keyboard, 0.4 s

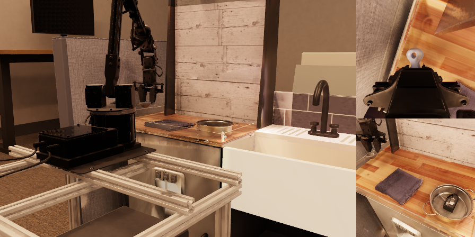R -92 145 1115, -2 99 11, 95 5 -29, 19. Camera 203, 0 18 98, 100 0 0

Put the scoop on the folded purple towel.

> d36 r5 s71 k1 q11 l2 x19
